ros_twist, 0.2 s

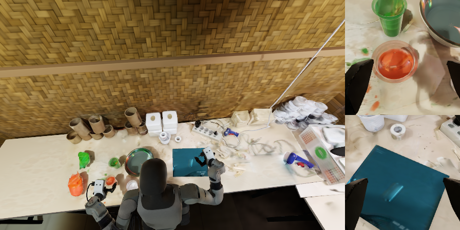R 236 -264 193, 70 37 -61, 42 -90 -6, 82. L 121 333 130, 78 -14 -61, -15 -99 4, 82. Camera -115 -58 1088, 61 -4 -79, -7 -100 -1

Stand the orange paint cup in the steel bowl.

right_twist: {linear: {x: 0.000, y: 0.000, z: 0.000}, angular: {x: 0.00, y: 0.00, z: 0.00}}
right_gripper: {position: 0.082}
left_twist: {linear: {x: -0.006, y: 0.008, z: -0.009}, angular: {x: 0.03, y: 0.05, z: 0.02}}
left_gripper: {position: 0.082}
